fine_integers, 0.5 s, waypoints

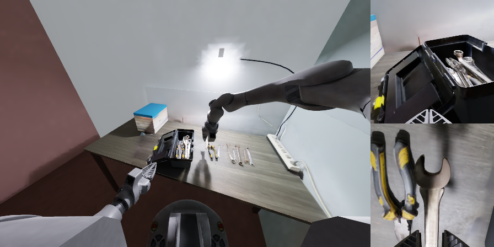R 508 -147 134, 38 -3 -92, 7 100 -1, 21. L 280 201 130, 93 -25 -28, -30 -95 -14, 0. Base. Camera -120 25 652, 86 0 -51, 0 -100 1
50835,-14707,13363,899,27454,-268,2093,27967,20091,13042,24016,-4945,18429,0,0,0,0

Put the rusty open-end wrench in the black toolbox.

49936,207,15744,1317,27055,-321,0,27977,20091,13038,24028,-4954,18403,0,0,0,0
